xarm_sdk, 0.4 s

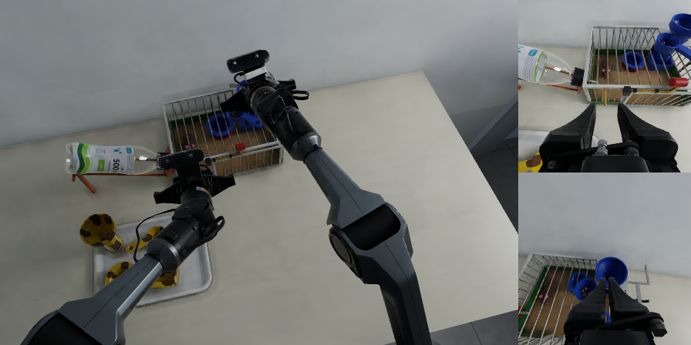R 621 -140 213, 78 6 -63, 12 -99 7, 5. L 468 22 137, 75 4 -66, 5 -100 0, 32. Camera 68 -40 864, 46 -10 -88, -21 -98 0
right.set_servo_cartesian([621.0, -140.2, 212.7, 174.1, -51.1, 11.8])
right.set_gripper_position(44)
left.set_servo_cartesian([468.0, 21.6, 137.2, 179.7, -48.5, 3.1])
left.set_gripper_position(275)

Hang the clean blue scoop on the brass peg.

right.set_servo_cartesian([621.0, -140.1, 212.6, 174.1, -51.0, 11.7])
right.set_gripper_position(46)
left.set_servo_cartesian([482.4, 22.2, 125.6, 179.5, -48.7, 3.3])
left.set_gripper_position(268)
